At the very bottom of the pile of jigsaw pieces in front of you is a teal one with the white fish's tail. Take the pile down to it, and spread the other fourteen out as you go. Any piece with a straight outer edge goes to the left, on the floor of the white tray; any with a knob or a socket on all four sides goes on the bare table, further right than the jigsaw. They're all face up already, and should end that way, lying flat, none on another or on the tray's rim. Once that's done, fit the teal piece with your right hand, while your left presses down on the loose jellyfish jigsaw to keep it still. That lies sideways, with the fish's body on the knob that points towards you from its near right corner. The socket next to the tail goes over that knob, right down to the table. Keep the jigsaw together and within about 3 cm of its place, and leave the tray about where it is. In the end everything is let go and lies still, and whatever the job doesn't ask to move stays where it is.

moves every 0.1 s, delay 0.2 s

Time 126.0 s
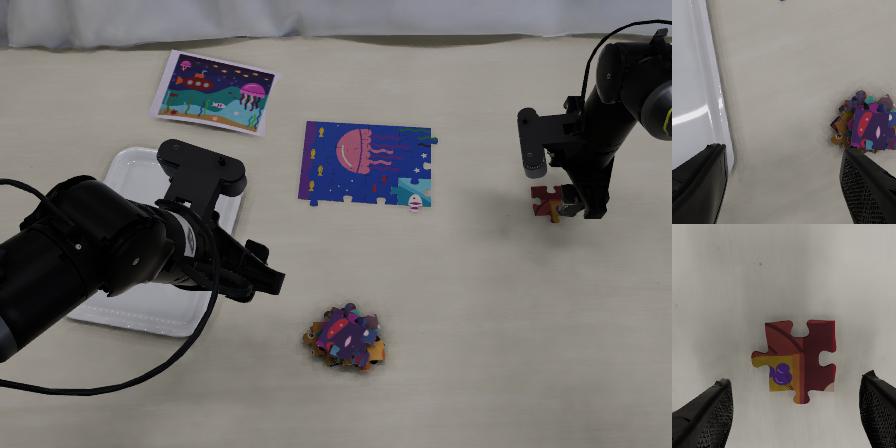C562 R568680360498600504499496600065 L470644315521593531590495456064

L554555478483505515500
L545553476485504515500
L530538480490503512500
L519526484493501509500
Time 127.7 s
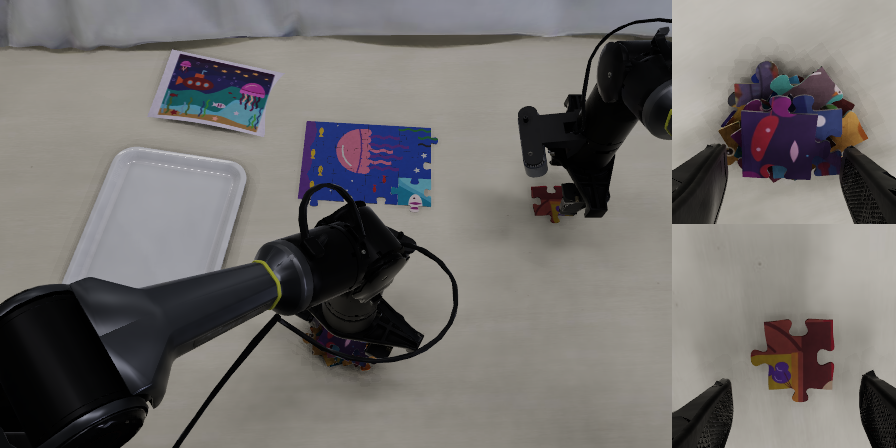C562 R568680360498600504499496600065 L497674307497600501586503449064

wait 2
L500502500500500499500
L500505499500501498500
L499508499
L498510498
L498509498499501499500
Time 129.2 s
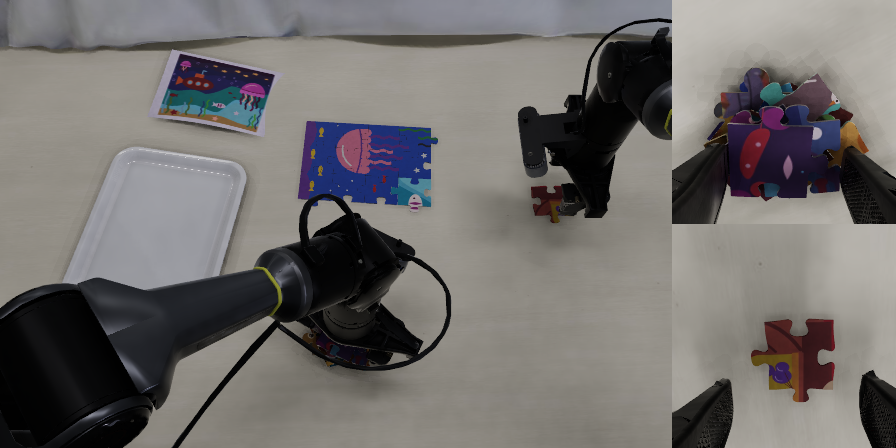C562 R568680360498600504499496600065 L498678307500600502586501448064

hold
hold
hold
hold
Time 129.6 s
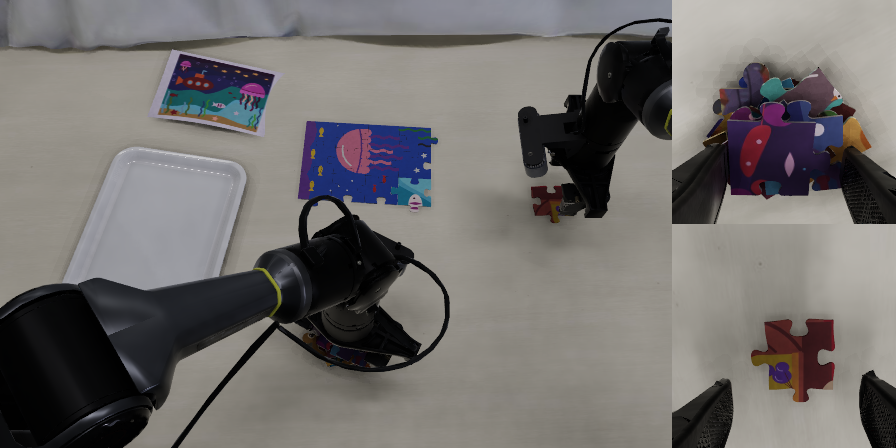C562 R568680360498600504499496600065 L497678306500600501585501448064

L500500501500500500482
L500500501500500500482
L499500501500500500491
L500500501500500500494
L500500501500500500494
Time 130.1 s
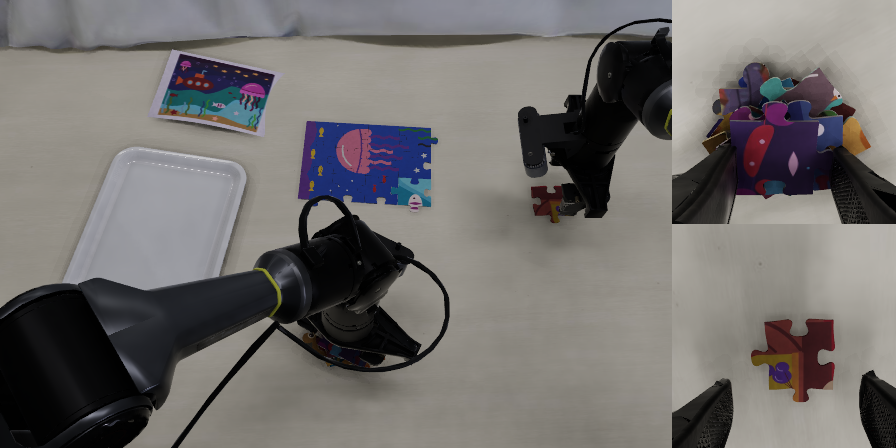C562 R568680360498600504499496600065 L497678306500600501585501447053

L500500500500499500494
L500500500500500500504
hold
L500491500
L500484500
L500485500
L501486501
L502488501
L503489501
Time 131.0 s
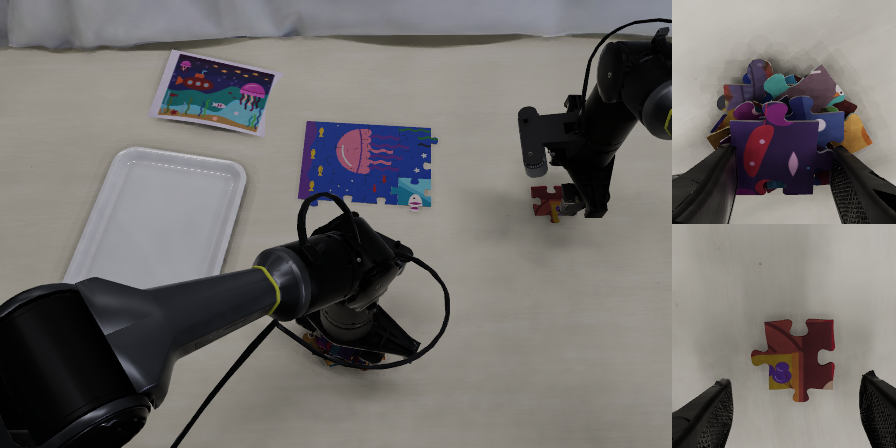C562 R568680360498600504499496600065 L497677306499600500585501448053

L503490501
L503490501
L502492501
L501495500
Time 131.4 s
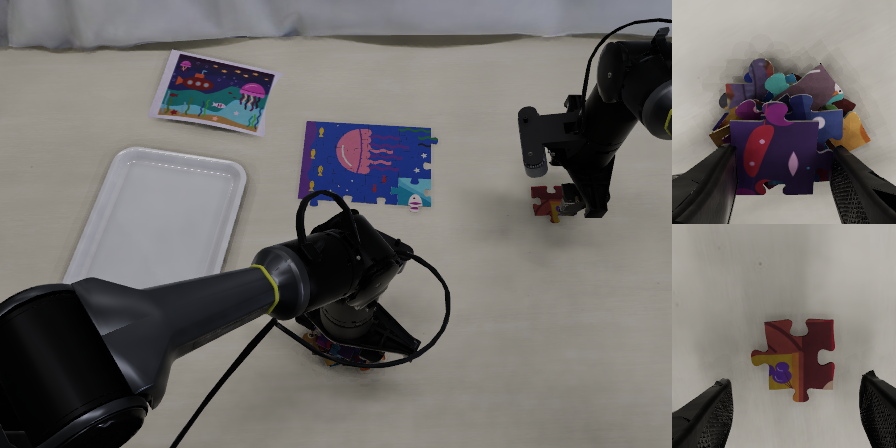C562 R568680360498600504499496600065 L497676306499600501585501448053

L501498500
hold
hold
hold
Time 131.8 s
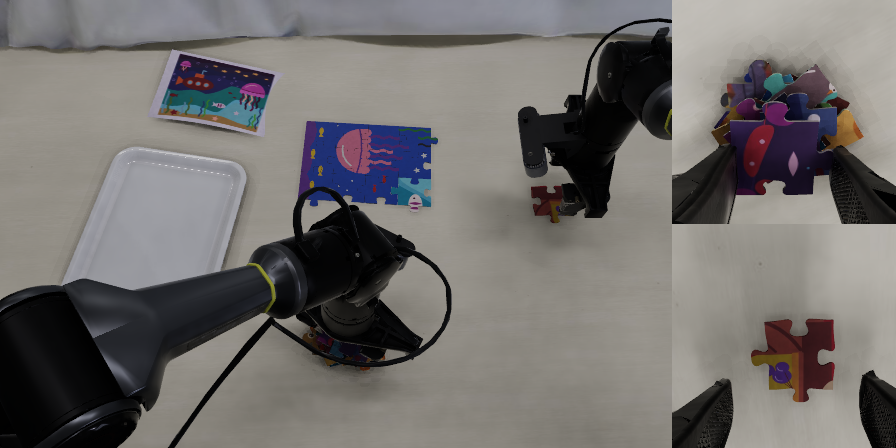C562 R568680360498600504499496600065 L498675306500600501585501448053

hold
L492499506500499499500
L485498513500498499500
L464498530500495499500
L446500542500493499500
L435502548500492499500
L433503551501492499500
